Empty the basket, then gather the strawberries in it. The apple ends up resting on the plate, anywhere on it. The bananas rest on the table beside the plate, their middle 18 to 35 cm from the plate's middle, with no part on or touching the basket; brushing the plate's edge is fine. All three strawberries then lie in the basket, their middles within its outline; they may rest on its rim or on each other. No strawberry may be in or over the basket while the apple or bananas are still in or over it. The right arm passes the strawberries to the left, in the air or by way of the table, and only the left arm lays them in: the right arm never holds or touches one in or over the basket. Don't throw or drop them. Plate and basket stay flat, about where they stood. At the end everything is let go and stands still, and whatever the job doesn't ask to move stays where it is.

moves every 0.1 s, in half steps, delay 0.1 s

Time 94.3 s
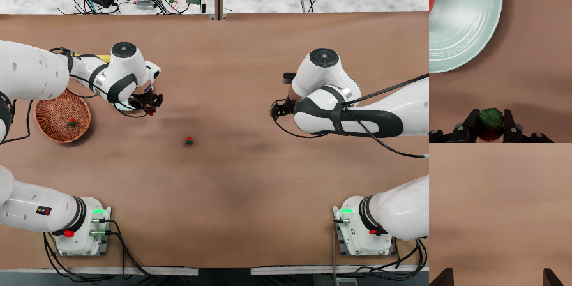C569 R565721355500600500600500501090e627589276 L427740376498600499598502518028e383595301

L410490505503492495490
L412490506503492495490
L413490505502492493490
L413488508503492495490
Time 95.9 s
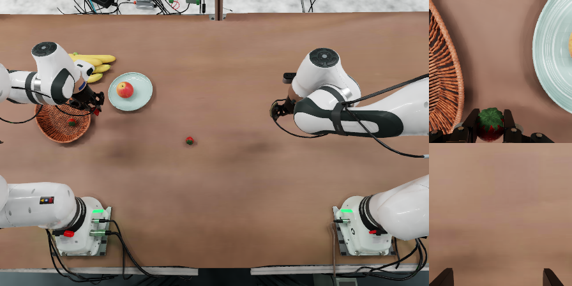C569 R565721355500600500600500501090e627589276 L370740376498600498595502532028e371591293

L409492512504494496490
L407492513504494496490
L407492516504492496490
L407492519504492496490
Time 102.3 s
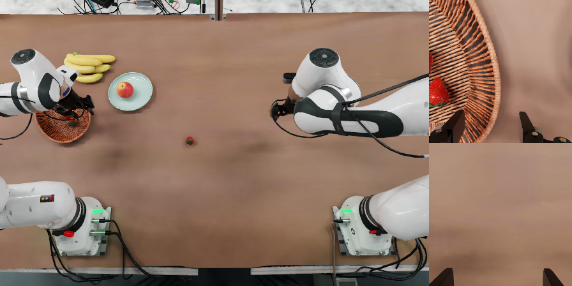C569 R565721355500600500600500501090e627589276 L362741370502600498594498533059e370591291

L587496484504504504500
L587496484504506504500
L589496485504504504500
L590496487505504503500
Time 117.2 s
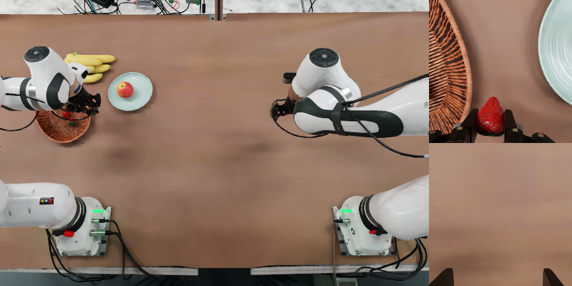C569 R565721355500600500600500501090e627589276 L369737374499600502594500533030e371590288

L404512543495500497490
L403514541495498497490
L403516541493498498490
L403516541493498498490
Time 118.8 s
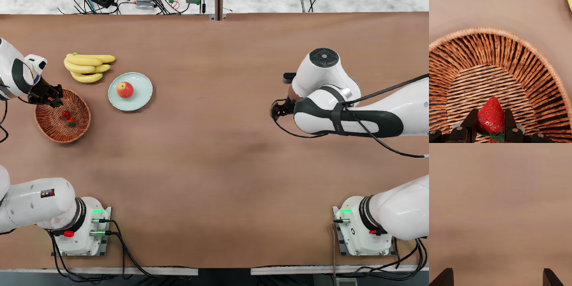C569 R565721355500600500600500501090e627589276 L327744385498600500590502543030e360597306

L486538518500504494490
L489536518500504494490
L488538516500504494490
L491538516499504496490
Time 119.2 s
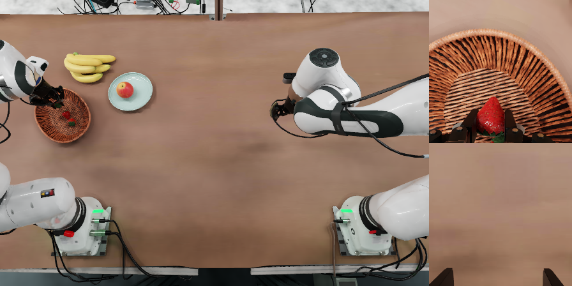C569 R565721355500600500600500501090e627589276 L326747386498600500590502543030e359598309

L491534516499504496490
L491528516499504496490
L492524518500504494490
L492520518500504494490
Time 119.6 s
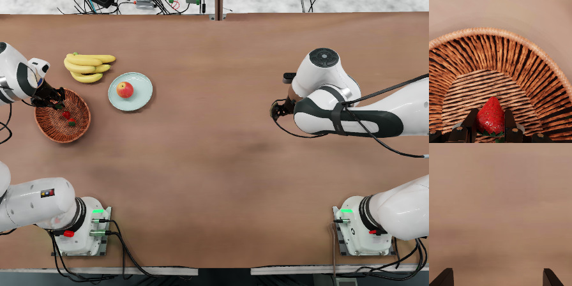C569 R565721355500600500600500501090e627589276 L326749386498600500590502543030e359599310

L492518515500504494490
L494518514
L495514510
L500510506
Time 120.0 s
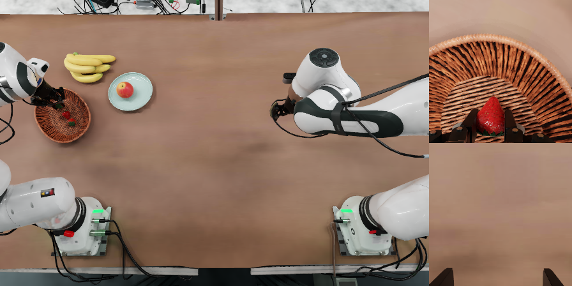C569 R565721355500600500600500501090e627589276 L325751387500600501591500542030e358601312

L503502503
L504496499
L503494497
L502494496
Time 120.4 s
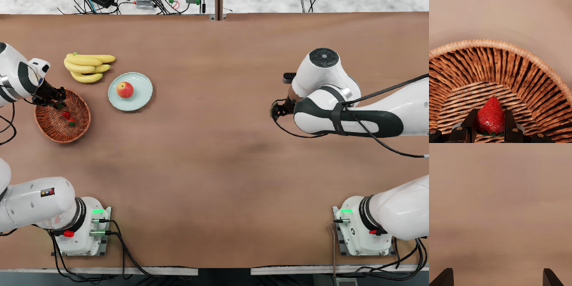C569 R565721355500600500600500501090e627589276 L324752388500600500591500541030e357602314

L502494496
L502494496
L502494496
L502494496
L502494496
L502494496
L503494495
L502496493
L502498493
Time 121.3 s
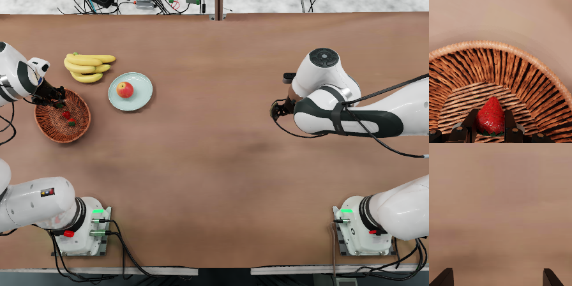C569 R565721355500600500600500501090e627589276 L324752389500600501591499541030e357602314

L502500493
L502502493
L502502496
hold
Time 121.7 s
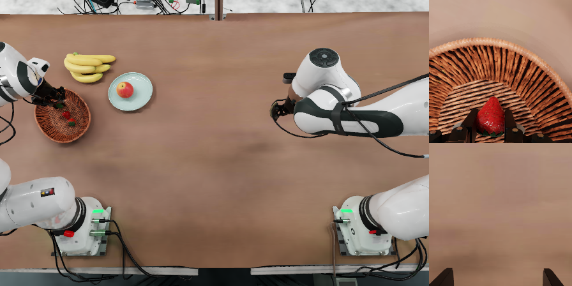C569 R565721355500600500600500501090e627589276 L325752388501600500591499541030e357601313

hold
hold
hold
L499500501500500500540
L499498501500500500540
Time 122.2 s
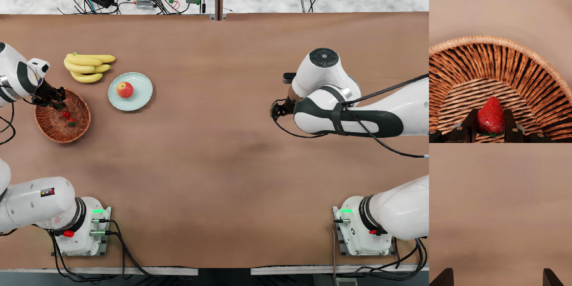C569 R565721355500600500600500501090e627589276 L325752388501600500591499541030e358601313

L499496501500500500540
L499494501500500500540
L500474500500500500536
L500456500500500500523
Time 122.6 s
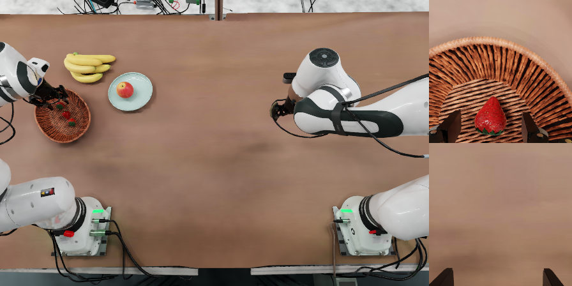C569 R565721355500600500600500501090e627589276 L325751388501600500591499541073e358601312

L499434496499500501509
L499416493
L498410483
L496408474
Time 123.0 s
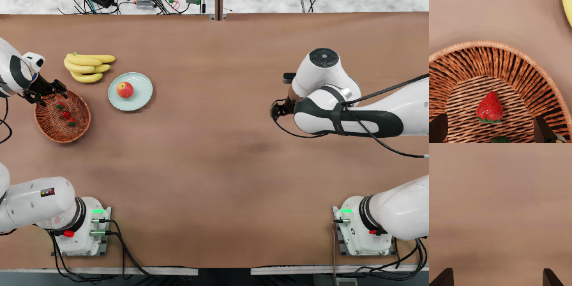C569 R565721355500600500600500501090e627589276 L325742389502600501591498541089e359598307

L494414460
L494420449
L494428439
L494432433
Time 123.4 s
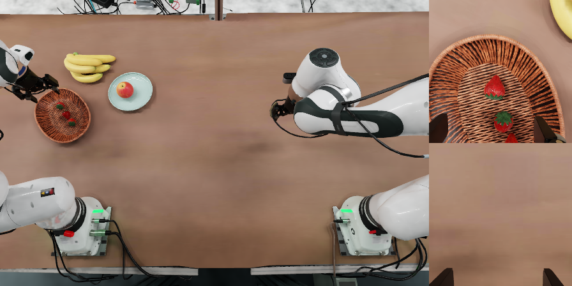C569 R565721355500600500600500501090e627589276 L326731386502600501591497541089e362593298

L494446436
L493456442
L491472460
L489486475
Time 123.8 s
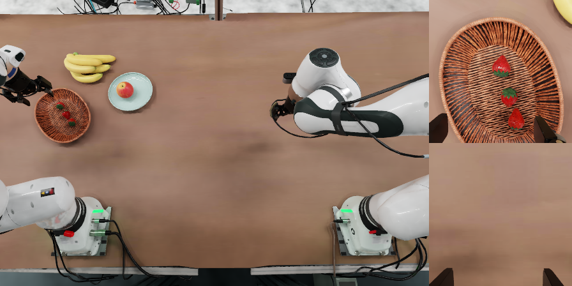C569 R565721355500600500600500501090e627589276 L326721377502600501591497541089e365590285

L488496487
L485500492497498505500
L483500496497498505500
L486500499
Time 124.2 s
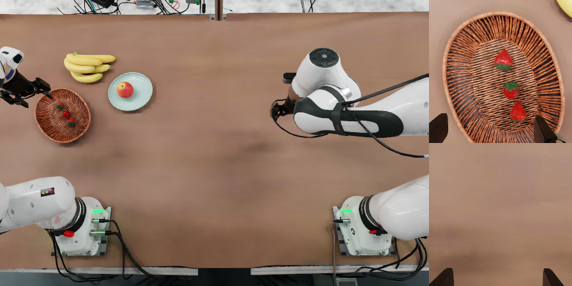C569 R565721355500600500600500501090e627589276 L327720374502600501591498540089e365589282

L490500501
L497500503
L498500504
L500500506
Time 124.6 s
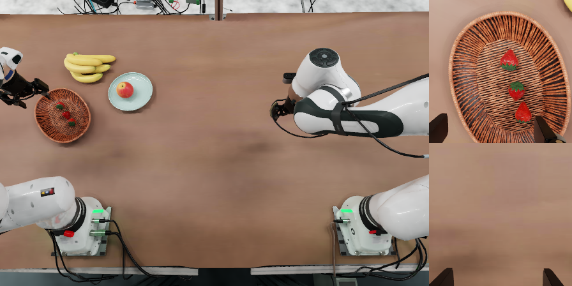C569 R565721355500600500600500501090e627589276 L325720374500600500591500541089e365589282

L501500504
L501500504
L501500504
L501500504
L501500504
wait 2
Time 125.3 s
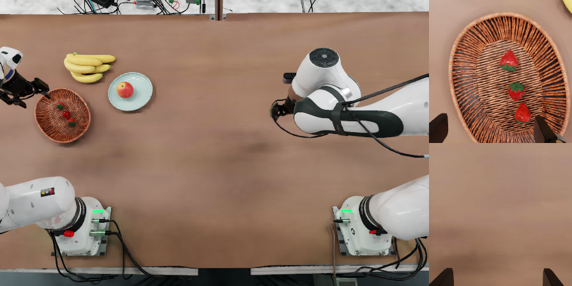C569 R565721355500600500600500501090e627589276 L325720374500600501591500542089e365589282

hold
hold
hold
hold
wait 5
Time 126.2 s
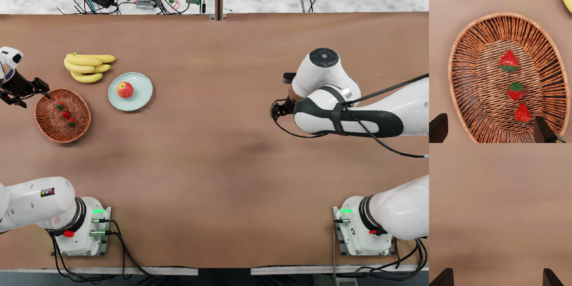C569 R565721355500600500600500501090e627589276 L325720374500600500591500542089e365589282

hold
hold
hold
hold
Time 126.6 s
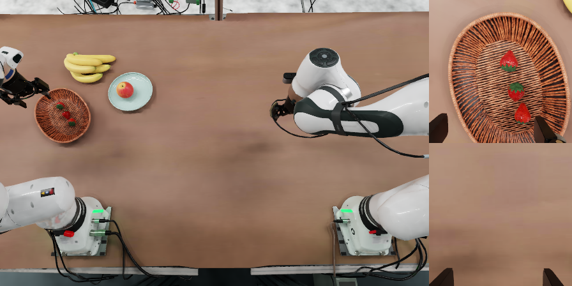C569 R565721355500600500600500501090e627589276 L325720374500600500591500542089e365589282

done
